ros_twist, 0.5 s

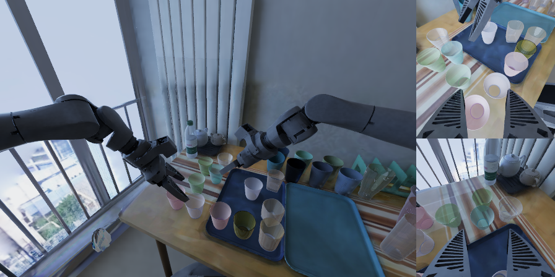R 433 -65 126, 46 40 -80, 66 -75 0, 89. L 322 121 119, 15 -53 -84, -96 -27 0, 92. Base. Camera -118 26 580, 87 1 -50, 0 -100 0

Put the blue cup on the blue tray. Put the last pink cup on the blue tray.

right_twist: {linear: {x: 0.093, y: 0.110, z: -0.020}, angular: {x: -0.03, y: 0.07, z: -0.40}}
right_gripper: {position: 0.090}
left_twist: {linear: {x: 0.033, y: 0.068, z: -0.001}, angular: {x: -0.05, y: -0.01, z: 0.15}}
left_gripper: {position: 0.093}
cmd_vel: {linear: {x: 0.000, y: 0.000}, angular: {z: 0.000}}
